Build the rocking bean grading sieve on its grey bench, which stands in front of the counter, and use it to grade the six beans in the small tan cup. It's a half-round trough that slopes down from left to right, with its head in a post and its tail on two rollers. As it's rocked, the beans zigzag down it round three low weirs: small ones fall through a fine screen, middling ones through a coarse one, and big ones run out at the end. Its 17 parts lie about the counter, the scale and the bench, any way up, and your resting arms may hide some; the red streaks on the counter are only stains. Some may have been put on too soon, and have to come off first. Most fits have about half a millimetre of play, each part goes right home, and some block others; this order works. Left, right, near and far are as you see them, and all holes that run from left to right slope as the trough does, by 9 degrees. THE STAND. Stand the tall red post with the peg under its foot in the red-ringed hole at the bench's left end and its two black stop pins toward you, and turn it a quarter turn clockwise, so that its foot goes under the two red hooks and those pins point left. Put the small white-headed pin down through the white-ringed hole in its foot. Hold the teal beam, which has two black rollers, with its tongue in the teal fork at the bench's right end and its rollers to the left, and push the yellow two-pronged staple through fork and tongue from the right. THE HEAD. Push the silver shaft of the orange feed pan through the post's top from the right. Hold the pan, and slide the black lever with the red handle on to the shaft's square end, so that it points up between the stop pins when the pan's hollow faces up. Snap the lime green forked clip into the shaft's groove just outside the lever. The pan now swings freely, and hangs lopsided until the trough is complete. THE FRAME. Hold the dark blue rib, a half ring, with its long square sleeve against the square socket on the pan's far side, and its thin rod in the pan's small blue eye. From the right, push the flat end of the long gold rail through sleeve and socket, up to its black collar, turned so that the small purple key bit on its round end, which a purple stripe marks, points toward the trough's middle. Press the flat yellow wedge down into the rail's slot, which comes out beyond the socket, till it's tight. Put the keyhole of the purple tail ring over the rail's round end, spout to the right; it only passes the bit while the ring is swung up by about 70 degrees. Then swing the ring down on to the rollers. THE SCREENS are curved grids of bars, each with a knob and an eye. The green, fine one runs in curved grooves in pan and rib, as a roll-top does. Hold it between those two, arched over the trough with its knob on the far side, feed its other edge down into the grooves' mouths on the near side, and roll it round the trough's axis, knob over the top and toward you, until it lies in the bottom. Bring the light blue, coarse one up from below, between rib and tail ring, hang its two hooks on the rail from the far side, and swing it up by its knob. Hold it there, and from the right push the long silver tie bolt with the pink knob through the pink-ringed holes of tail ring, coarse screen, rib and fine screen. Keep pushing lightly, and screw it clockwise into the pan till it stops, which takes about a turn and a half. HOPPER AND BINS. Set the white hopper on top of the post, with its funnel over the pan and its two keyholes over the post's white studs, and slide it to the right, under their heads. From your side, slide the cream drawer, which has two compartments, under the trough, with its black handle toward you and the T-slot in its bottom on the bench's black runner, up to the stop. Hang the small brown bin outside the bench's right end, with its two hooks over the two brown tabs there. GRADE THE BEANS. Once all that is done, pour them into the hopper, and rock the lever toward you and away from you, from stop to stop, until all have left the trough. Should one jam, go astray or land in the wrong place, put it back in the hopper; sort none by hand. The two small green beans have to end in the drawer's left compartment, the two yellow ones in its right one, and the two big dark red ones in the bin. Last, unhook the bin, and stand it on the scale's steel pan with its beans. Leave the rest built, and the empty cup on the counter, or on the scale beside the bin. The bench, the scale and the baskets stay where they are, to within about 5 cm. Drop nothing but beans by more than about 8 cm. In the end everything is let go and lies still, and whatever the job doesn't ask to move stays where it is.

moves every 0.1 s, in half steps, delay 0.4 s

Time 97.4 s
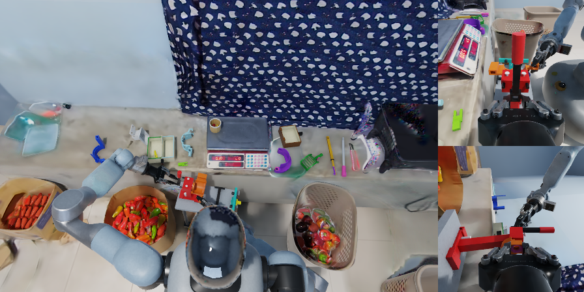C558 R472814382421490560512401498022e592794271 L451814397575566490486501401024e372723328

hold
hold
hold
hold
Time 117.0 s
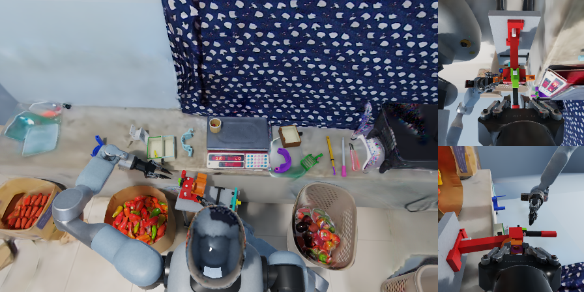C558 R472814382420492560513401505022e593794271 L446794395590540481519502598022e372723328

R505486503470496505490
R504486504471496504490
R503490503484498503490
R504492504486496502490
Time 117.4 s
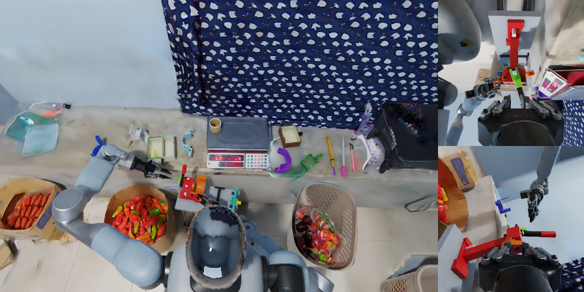C558 R472811382418502557517405528022e597792270 L446794395590540481519502598022e372723328

R505490506477496504490
R504490504483498502490
R503490506483498502490
R505490509477496504490
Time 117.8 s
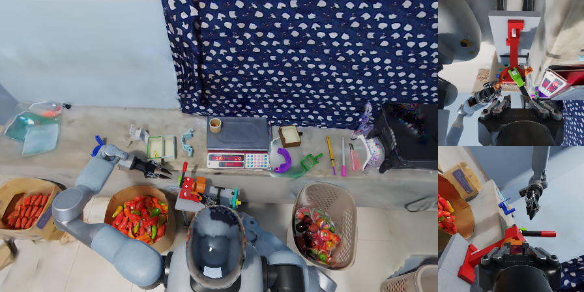C558 R473810383416509554519412544022e599791271 L446794395590540482519502598022e372723328

R504492507484496503490
R503496503494498500490
hold
hold
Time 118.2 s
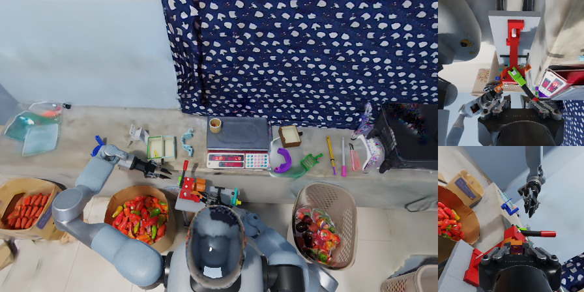C558 R473809384415515550520421558022e600790273 L446794395590540482519502598022e372723328

hold
hold
hold
hold
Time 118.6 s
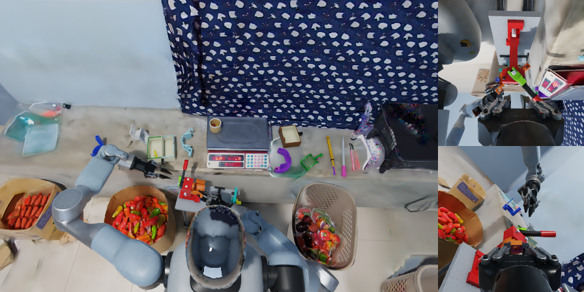C558 R473808384414517548520424562022e601790275 L446794395590540482519502598022e372723328

hold
R501500501500500500514
R501498501500500500514
R501500501500500500512
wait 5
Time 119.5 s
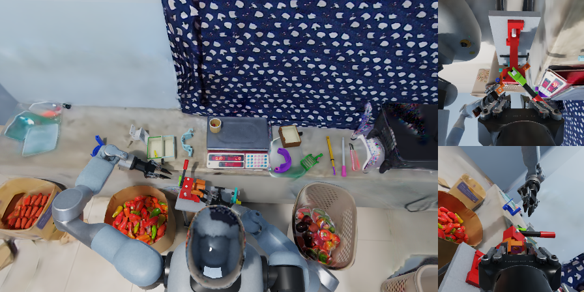C558 R473808384414517548520424562034e601789275 L446794395590540482519502598022e372723328

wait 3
R525496486 L495490507492488494520
R551492470 L489480512482476489520
R540492475 L488488508488482492514
R540494488498506504495 L493488507491484492500
R558496496495510507495 L495482512486480491500
R558504496494508503500 L490486509488482492500
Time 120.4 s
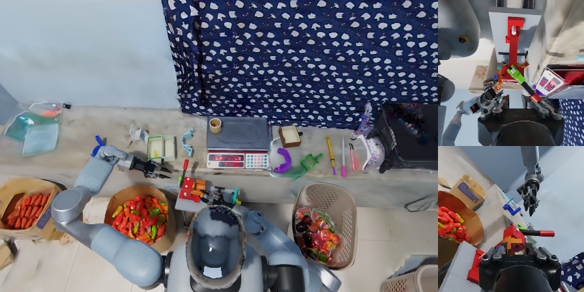C558 R477808383414517548519424562035e603788273 L445792396592537485513506599033e371723327

R558502505494510505500 L491486508489484491500
R563502511493512507500 L494484508488482489500
R569510514491514505500e514478468 L490484509486480491500
R568510516491514505500e510482469 L488486508486482491500
